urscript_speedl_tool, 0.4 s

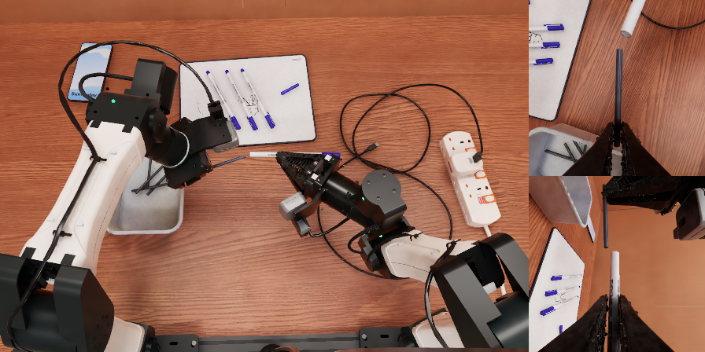R 33 732 308, -82 6 57, -2 -100 8, 8. L -103 736 297, 41 91 8, 32 -7 -94, 4. Camera 905, 0 93 35, 100 0 0

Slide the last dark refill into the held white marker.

speedl(in_tool([0.002, 0.000, 0.000, 0.00, 0.01, 0.01]), a=5) # right
rq_move(255) # right
speedl(in_tool([0.001, -0.001, -0.002, 0.01, 0.01, 0.01]), a=5) # left
rq_move(255) # left
